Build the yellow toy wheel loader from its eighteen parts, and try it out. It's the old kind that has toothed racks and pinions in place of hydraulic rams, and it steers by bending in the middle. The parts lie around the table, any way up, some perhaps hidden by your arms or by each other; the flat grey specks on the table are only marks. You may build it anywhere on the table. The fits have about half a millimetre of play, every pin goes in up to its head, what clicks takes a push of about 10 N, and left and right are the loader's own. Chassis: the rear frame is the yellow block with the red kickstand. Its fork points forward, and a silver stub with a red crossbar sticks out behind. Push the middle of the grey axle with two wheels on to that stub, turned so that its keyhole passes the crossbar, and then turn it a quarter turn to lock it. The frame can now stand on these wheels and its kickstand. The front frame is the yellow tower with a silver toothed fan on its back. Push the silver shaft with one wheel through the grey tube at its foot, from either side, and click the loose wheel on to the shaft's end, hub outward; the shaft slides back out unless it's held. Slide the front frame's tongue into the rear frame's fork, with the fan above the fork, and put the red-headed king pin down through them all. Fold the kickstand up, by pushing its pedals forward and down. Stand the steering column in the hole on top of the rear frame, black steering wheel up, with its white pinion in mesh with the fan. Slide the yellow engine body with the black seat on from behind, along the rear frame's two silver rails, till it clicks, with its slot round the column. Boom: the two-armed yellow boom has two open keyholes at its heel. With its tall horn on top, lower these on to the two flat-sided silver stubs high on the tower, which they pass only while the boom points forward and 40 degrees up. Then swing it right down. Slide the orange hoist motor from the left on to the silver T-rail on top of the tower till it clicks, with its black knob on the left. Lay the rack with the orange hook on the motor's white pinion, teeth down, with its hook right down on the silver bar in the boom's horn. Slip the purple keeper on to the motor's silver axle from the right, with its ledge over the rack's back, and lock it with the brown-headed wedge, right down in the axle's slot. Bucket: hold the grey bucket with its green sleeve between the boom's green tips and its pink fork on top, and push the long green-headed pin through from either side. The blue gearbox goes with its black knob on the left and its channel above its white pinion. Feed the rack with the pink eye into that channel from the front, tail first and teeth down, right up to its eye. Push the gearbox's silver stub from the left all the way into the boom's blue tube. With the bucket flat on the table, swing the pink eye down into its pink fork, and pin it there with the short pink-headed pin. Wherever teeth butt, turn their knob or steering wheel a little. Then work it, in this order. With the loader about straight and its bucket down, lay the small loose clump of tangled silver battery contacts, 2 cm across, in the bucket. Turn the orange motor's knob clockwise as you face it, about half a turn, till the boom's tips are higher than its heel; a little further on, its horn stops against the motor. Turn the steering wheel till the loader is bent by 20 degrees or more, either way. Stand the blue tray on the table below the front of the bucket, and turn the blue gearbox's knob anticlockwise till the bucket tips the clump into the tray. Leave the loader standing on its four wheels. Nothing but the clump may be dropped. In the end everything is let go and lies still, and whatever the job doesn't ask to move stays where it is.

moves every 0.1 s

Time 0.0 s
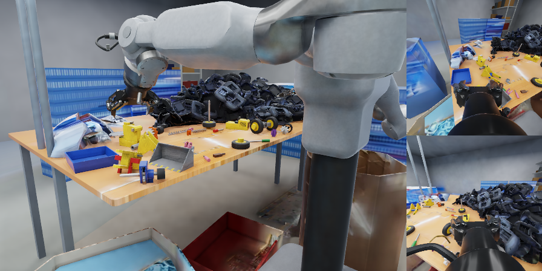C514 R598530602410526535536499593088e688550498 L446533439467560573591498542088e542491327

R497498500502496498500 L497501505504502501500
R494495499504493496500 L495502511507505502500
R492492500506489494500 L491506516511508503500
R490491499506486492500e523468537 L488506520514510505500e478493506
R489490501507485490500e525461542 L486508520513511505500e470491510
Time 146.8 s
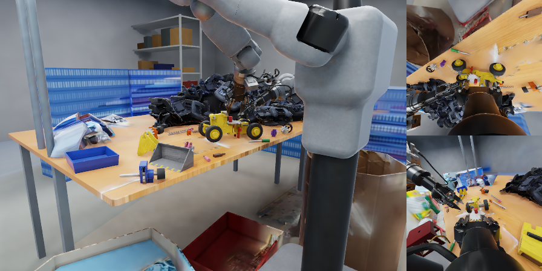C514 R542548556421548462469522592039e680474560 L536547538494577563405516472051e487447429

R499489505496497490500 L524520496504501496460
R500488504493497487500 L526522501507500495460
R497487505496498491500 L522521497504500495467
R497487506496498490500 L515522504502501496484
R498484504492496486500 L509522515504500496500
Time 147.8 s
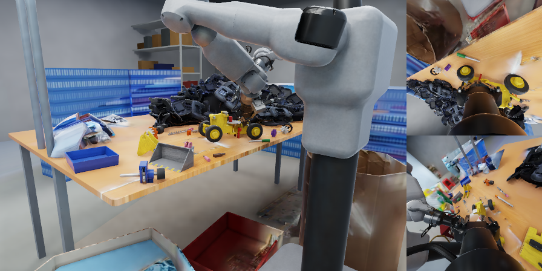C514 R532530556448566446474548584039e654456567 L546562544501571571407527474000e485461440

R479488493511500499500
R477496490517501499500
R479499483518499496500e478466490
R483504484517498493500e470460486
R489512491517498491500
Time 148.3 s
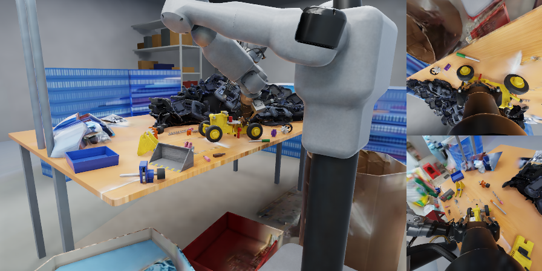C514 R521530552453582468477524594039e642440562 L546562544501571571407527474000e485461440

R493515493516498490500
R495517493515497489500e457466479
R495518494515496488500e450460470
R498518499514496489500
R498515502512496492500
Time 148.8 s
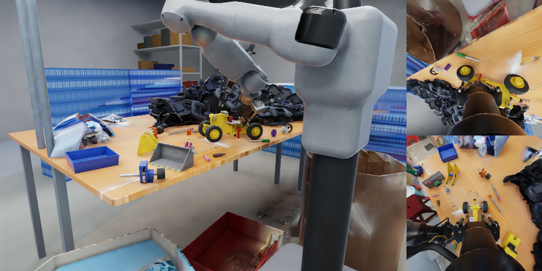C514 R518539549471595488474504596039e622426552 L546562544501571571407527474000e485461440

R499511502508497494500e471482477
R499509501504499497500e478484479
R499506503
R500507503
R499507500e486491486
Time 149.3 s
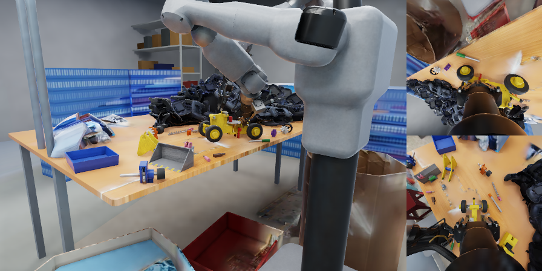C514 R517543549474596493472500596039e613422546 L546562544501571571407527474000e485461440

R500508500e482488481
R500506503
R501504503
R500502502e494496493
R500500501e495496492
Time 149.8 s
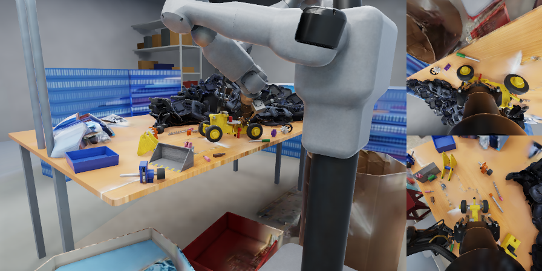C514 R517546549475596493472500596039e608419541 L546562544501571571407527474000e485461440

R501499502
R501499502
hold
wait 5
R499505500
R497510500
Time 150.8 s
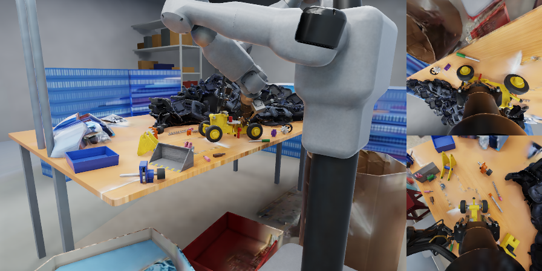C514 R517546549474596493472499596039e607419540 L546562544501571571407527474000e485461440

R498509500499501500500
R498508500
R497508501e490500494
R498509500e489500494
R499505500
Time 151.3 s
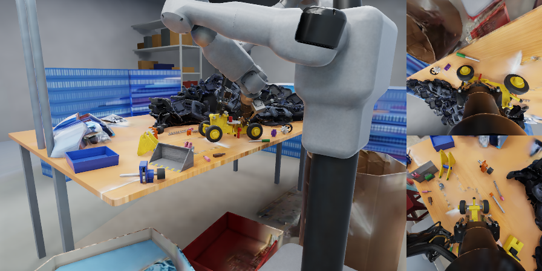C514 R516550549474596492473500596039e604420540 L546562544501571571407527474000e485461440

R499505501
R498507500
R498508500
R498507500
R499505500501500499461
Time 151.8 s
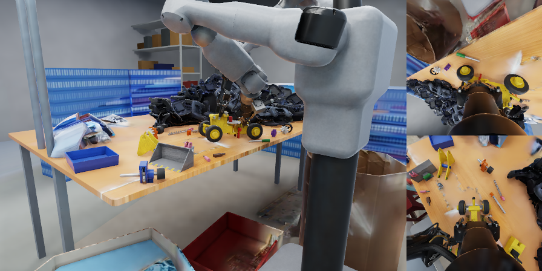C514 R515552549474596493473500596033e603421540 L546562544501571571407527474000e485462440

R500503499501500499461
R500501500500500500472
R500501500500500500479
R500501500500500500479
R500501500500500500479
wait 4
L501504504499500501500
L501508508
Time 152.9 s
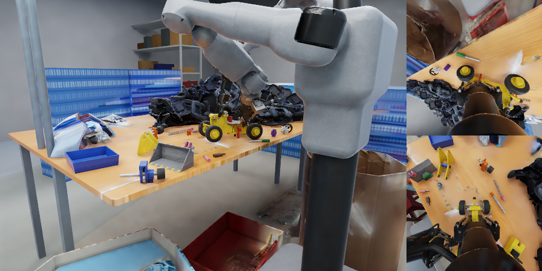C514 R515553549474596493473500596022e602421540 L546563545500571570407526474000e486462441

L501510510
L500510510
L495507505
L490504500
L486502497
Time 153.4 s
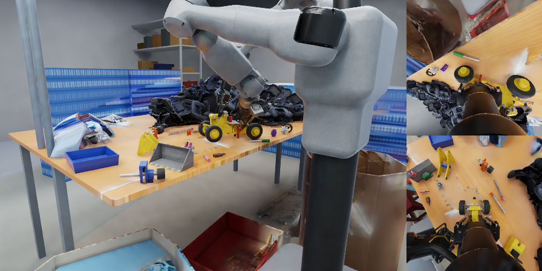C514 R515553549474596493473500596022e602421540 L545566548501571570407526475000e486464444

L484502496
L483505496
L486506496
R502501498 L489506497
R502501498 L493505497
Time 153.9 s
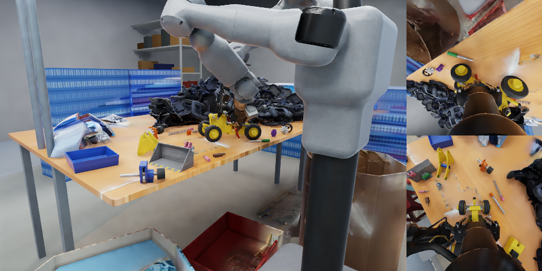C514 R515553549474596493473499596022e602421540 L540568547501571570407526475000e485464440

R502500499 L494506498
L495507498
L494508498
L494507498
L495504499
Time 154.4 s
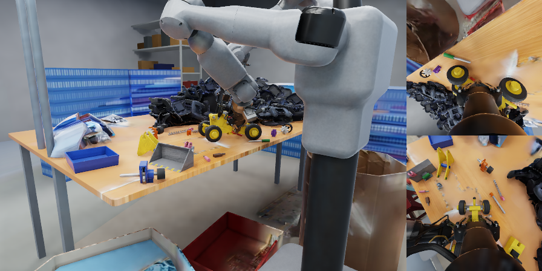C514 R515553549474596493473500596022e602421540 L539570547501571570407526475000e484465440

L496502499
L497501499
L497501499
L497501499
L497501499
L497501499
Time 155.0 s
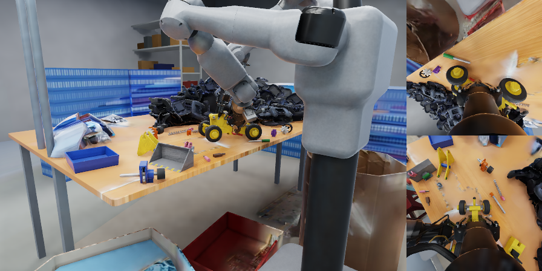C514 R515553549474596493473500596022e602421540 L539571547501571570407526475000e484466440

L497500500
L498500500
L498500500
L498500500
L498500500
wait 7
R500500500500500500517
R500500500500500500517
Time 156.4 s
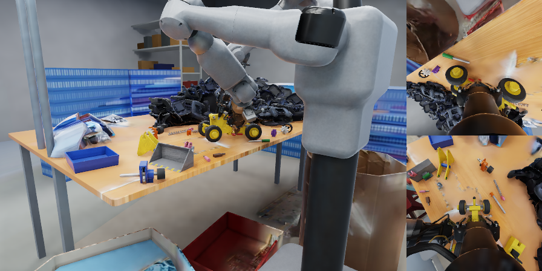C514 R515553549474596493473500596028e602421540 L538571546500571570407526474000e484466440

R499500500500500500515
R499501501500500500505
hold
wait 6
R501495501 L500495501
R502491501 L499490502500500501500
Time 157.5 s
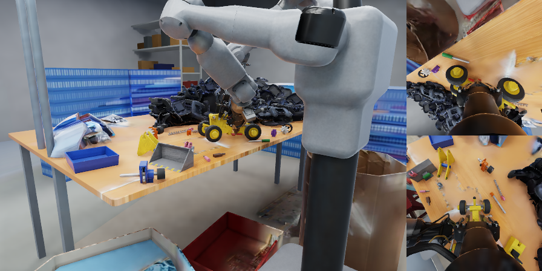C514 R515552549475596493473500596037e603421540 L537570546500572570407526473000e484465439

R504482501 L500484495
R506476502 L504480488
R507469503501499502500 L506479485
R509467503 L506478486
R518474505502495504521 L506477489
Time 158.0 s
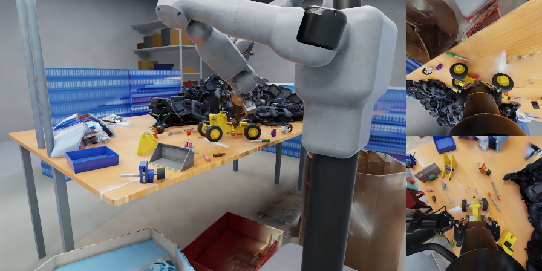C514 R520540551474596494471498596040e611415537 L536562540498572570407525473000e483459432

R527481509504492506521 L506476491
R521492504502495503515e523489495 L506483496
R520496502501495503500e520492495 L506492499
R527497507503494504500 L505498500
R527497507502496504500 L505498501
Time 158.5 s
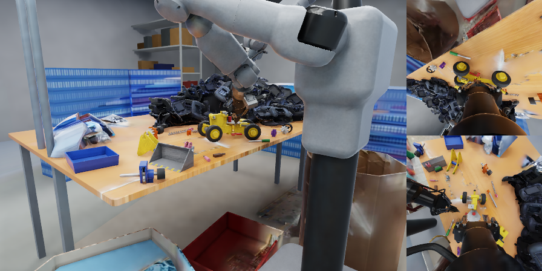C514 R533537555468595496461491592058e626410536 L536557539499571570407525473000e483456429

R526499505502495504500 L505498501
R530500508502494504500 L505498501
R529500508501495504500 L504498501
R528501507501495504500 L504498501
R530503508502495504500 L504499500
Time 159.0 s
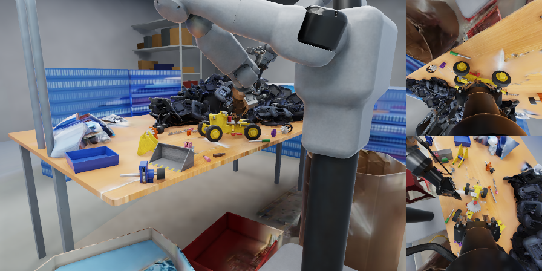C514 R548538560463593497453484587058e641411537 L536557539499571570407525473000e483456428

R533504508502495504500 L504499500
R521501504501497503500e530507503 L504499500
R520501505501497503500e531509503 L503499500
R526503508502495504500 L503499500
R532505509502495504500 L503499501
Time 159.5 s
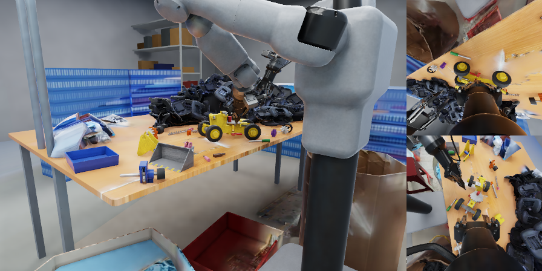C514 R561540564459591497447479582058e656414538 L537557539499571570407525473000e483456428

R520502504501497503500 L502499501
R520503505501497503500 L502499501
R526505508502495504500 L502499501
R532507510502495504500 L502499501
R519503506501497503500e524510496 L502499500
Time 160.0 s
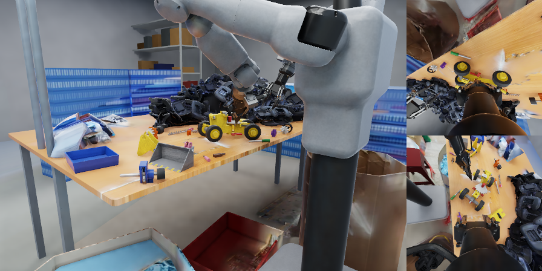C514 R576544568455589497441473576058e669417535 L537557539499571570407525473000e483456428

R519503506501497504500e524511496
R525505508502495505500
R531508511502496504500
R519504509502498503500
R519504510502497504500
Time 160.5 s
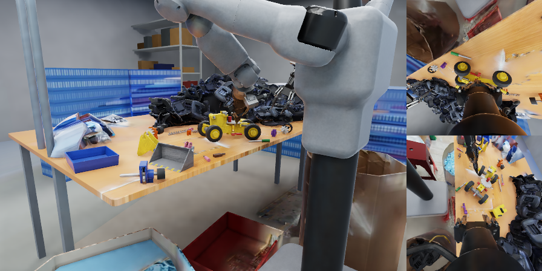C514 R589547571450587496437467570058e678421533 L537557539499571570407525474000e483456428

R524507510503495505500
R531510514503496504500
R518505509502497503500
R517506510502497503500e514512500
R523509511503494505500
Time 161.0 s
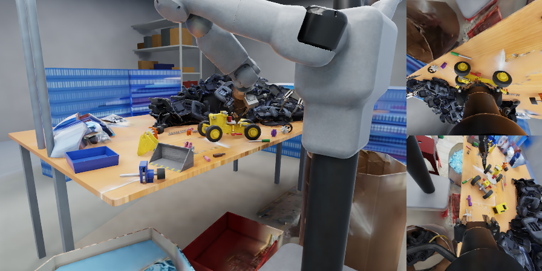C514 R601552575446584495432461562058e684425532 L537557539499571570407525474000e483456428

R523509512502496505500
R519510511502497504500
R515510510503495504500
R513510508503496504500e518520501
R510507508502497504500e518519499
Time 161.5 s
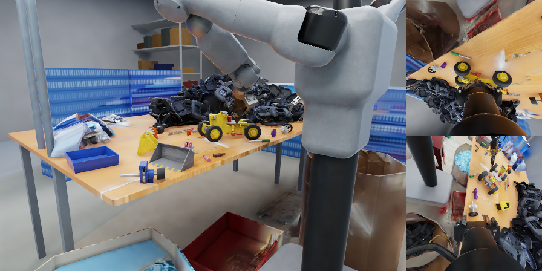C514 R612559578442581493430454555058e690432533 L537557539499571570407525474000e483456428

R503502505501498503500
R498503505
R495505503501499502500
R494506502501498502500e509514503
R495505502e509514502
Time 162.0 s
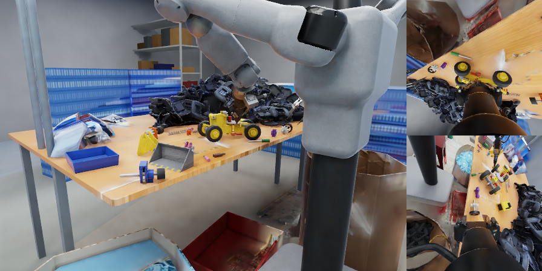C514 R612562579441580493429452552058e694438534 L537557539499571570407525474000e483456428

R495504502501499502500
R496505502
R495504502501499502500
R496501502
R497499502
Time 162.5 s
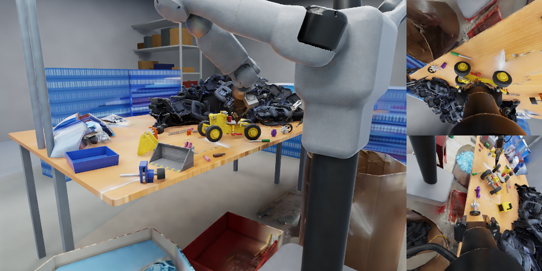C514 R611565579440579493429451551058e695441535 L537557539499571570407525474000e483456428

R498498502
R497498502
R497498502
R497498501
R497498501
R497498502
R497498502
R497498501
R497498501
R497497501
R497497501
R497498501
R497498501
R497498501
R497497501
R497497501
R498498501
R498498501
R498498501
R498498501
R498498501
R498499501
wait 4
R496505499
R494509499
R494510498
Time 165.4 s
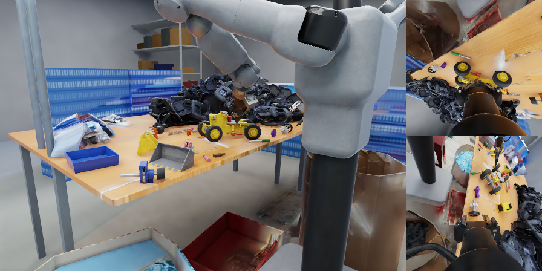C514 R608566580439579493430450551058e696443536 L537557539499571570407525474000e483456428

R497506499
R498505499
R497506499
R496507499
R496507499
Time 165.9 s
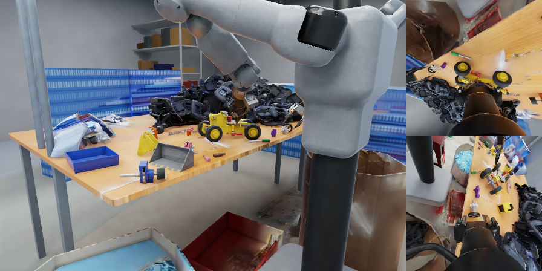C514 R606569579439579493430450551058e696446538 L537557539499571570407525474000e483456428

R497507499
R499505499e504508501
R501503499500500499460e504506500
R501501500500500499460
R501501500500500500460
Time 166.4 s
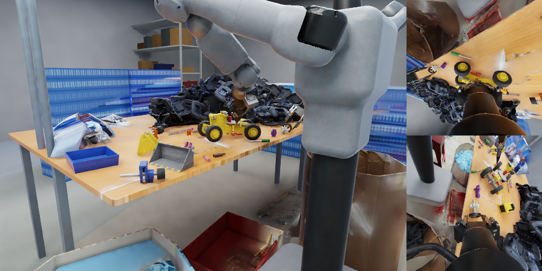C514 R605570579439579493430450551048e697448538 L537557539499571570407525474000e483456428

R501501499500500500460
R501501499499500500460
hold
hold
hold
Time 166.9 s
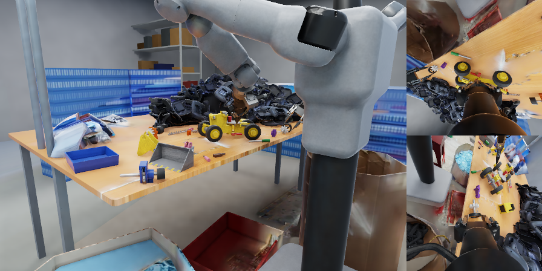C514 R605570579439579492430450551048e697448538 L537557539499571570407525474000e483456428

hold
R501497500
R501492500
R499483500504497500490
R497476499507494501490
R491477496510491503490
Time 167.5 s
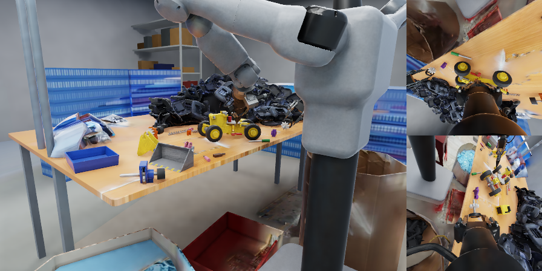C514 R605564580439579495427447543048e697444535 L537557539499571570407525474000e483456428

R488481494513488504490
R485484490513487504490
R483485490513488504490
R481486490514488504490
R480486489514488504490
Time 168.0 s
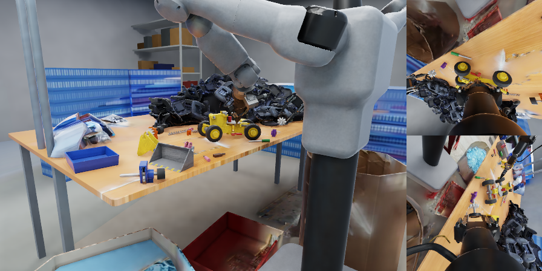C514 R598556576435576500425435511048e700443531 L537557539499571570407525474000e483456428

R479486488513488504490
R478486488513487504490
R477486489514487504490
R475486488513488505490
R474486486513487505490
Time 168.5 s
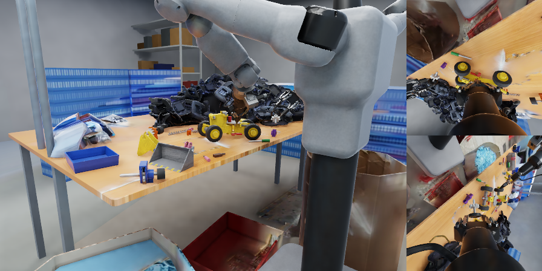C514 R587550572430571504430432478048e702445529 L537557539499571570407525474000e483456428

R475486487514487504490
R475485487514487504490
R474486486513487505490
R474486486513487505490
R475486486513487504490
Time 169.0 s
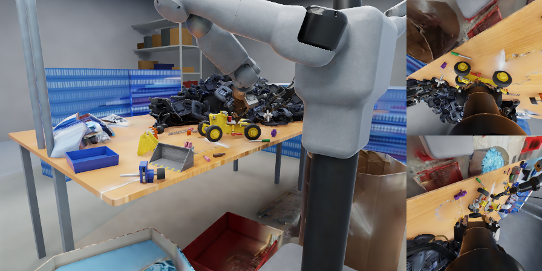C514 R576544567425566504443438446048e702449531 L537557539499571570407525474000e483456428

R474486487514487504490
R474487487514487505490e497507509
R475487486513487505490e496507509
R477489486513488504490
R477489486513488504490
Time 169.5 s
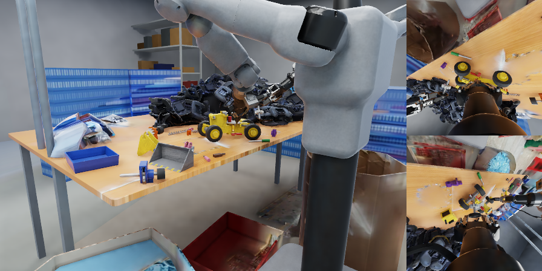C514 R564539562420560503461452421048e701454536 L537557539499571570407525474000e483456428

R477490486513487503490
R478490488514487504490
R479491488513487504490
R480492487513487504490
R480493489513488504490
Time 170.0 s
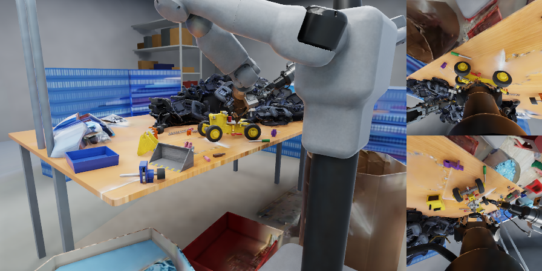C514 R553535557416554499484473405048e700463542 L537557539499571570407525474000e483456428

R482495491513488504490
R484497492513487504490
R488502495514488503490
R491505496513488503490
R495504496507493502490
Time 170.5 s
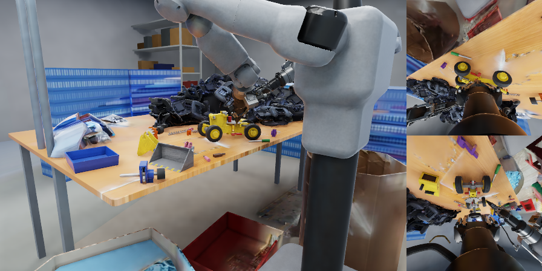C514 R547535554414551493506496400048e697472547 L537557539499571570407525474000e483456428

R498505500502498501490
R500507500
R500509499
R500508498501499500490
R500508499
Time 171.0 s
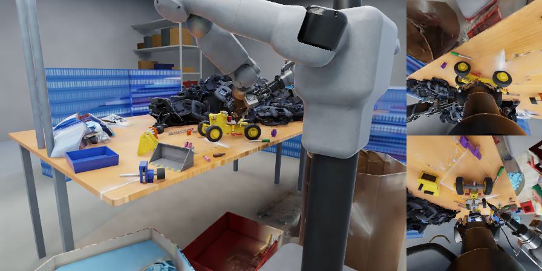C514 R546538554414550493508499400048e697474547 L537557539499571570407525474000e483456428

R500508499
R501505500
R501502499
hold
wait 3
R500501500498495500490
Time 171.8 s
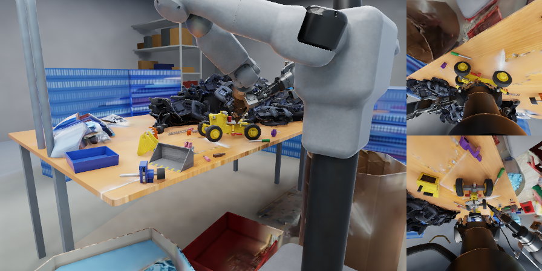C514 R547540553414550491510498400048e696475548 L537557539499571570407525474000e483456428

R499501501495491500490
R499500507497495500490
R499498507
R499498501
R499498500
R499498500
R499498500
R499498500
R499498500
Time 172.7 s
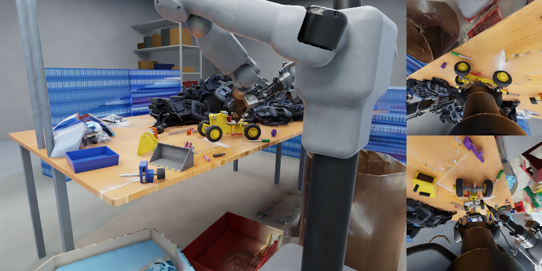C514 R547540554415550484516495401048e695478549 L537557539499571570407525474000e483456428

hold
R499502500
R500506500
R501506500
R501508500
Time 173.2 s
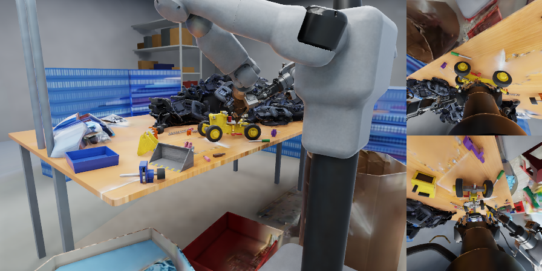C514 R546541554415550484516495401048e695479549 L537557539499571570407525474000e483456428

R500508500
R500508501
R501507501
R501509500
R501508500
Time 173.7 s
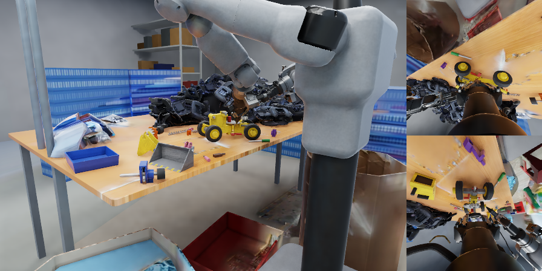C514 R546544554415550484516495401048e695480550 L537557539499571570407525474000e483456428

R501508500
R501508500
R501508500
R501508500
R501509500
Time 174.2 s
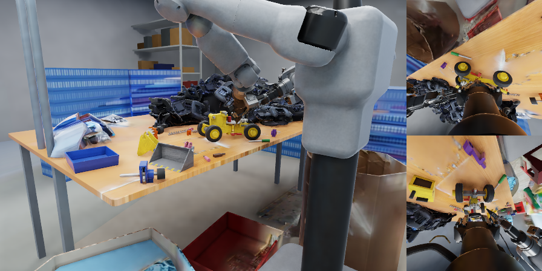C514 R546547554415550484516495401048e694481550 L537557539499571570407525474000e483456428

R501508500
R501508500
R500509500
R500508500
R502507501
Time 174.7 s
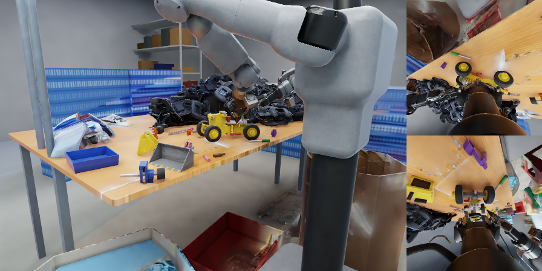C514 R546548554414549484516495401048e694483550 L537557539499571570407525474000e483456428

R503507501
R504507501
R504507501
R503507501
R503507501
R504507501
R504507501
R504506501500501499517
R504504502500501499517
